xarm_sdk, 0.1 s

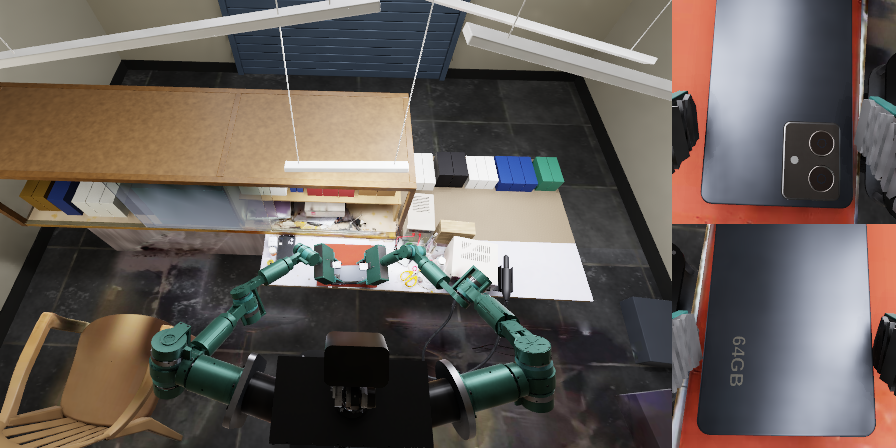R 478 -61 40, 2 52 -85, 100 7 6, 80. L 476 34 49, 4 -51 -86, -100 -6 -1, 75. Camera -82 38 1528, 47 1 -88, 3 -100 1
right.set_servo_cartesian([478.1, -61.2, 39.6, 175.9, -31.0, 96.1])
right.set_gripper_position(850)
left.set_servo_cartesian([475.6, 33.7, 48.7, -179.1, -30.4, -87.1])
left.set_gripper_position(798)

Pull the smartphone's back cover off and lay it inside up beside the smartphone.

right.set_servo_cartesian([478.4, -69.9, 48.2, 176.7, -30.9, 94.6])
left.set_servo_cartesian([475.2, 42.1, 51.5, -179.9, -30.3, -85.9])
left.set_gripper_position(701)
